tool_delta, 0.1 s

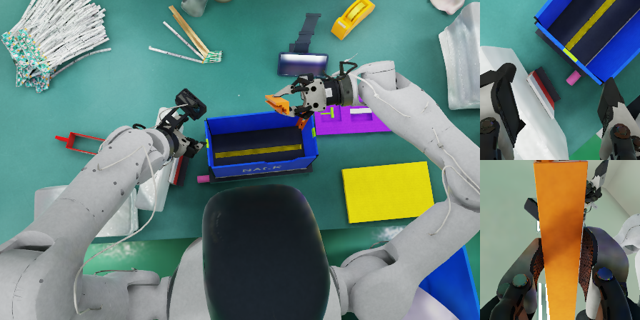R 90 903 283, -98 9 -16, 18 41 -89, 30. L -121 954 215, 35 87 36, 75 -3 -66, 64. Camera 1279, 0 99 16, 100 0 0

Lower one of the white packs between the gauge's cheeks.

R500500500500500500480 L528519493496513513499
